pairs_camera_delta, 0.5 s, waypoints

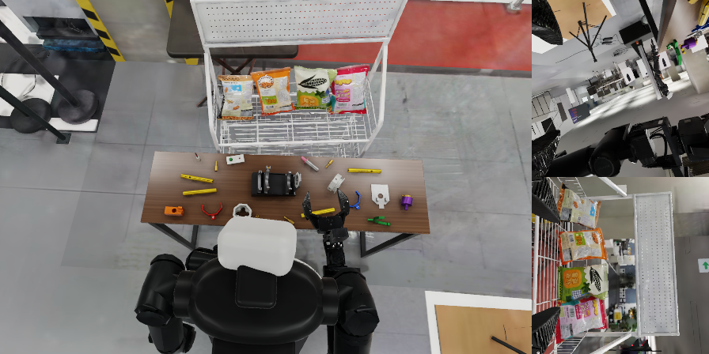R 197 30 1134, -12 -94 31, 99 -10 5, 99. L 61 350 1217, 98 17 -12, -13 4 -99, 99. Camera 1327, -1 -35 -94

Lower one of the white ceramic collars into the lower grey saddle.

R: position x=+25 y=-6 z=+32 rotation rx=-12.1 ry=+4.5 rz=-8.4 grip=-9
